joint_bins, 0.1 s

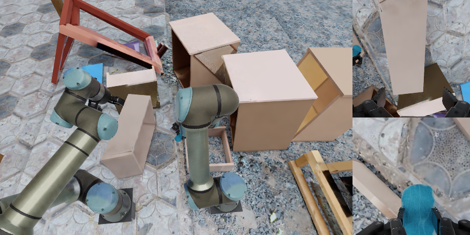R joints 95 -57 126 -157 -88 54, 440 -96 150, -5 5 -100, 74 67 -1, 43. L joints 59 -121 119 -110 -81 -11, 401 241 612, 41 -6 -91, 29 96 7, 88. Camera -185 -31 1308, 56 -3 -83, -8 -100 -1

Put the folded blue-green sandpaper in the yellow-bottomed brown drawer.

115 120 137 130 129 111 128 121 136 130 122 128 133 231
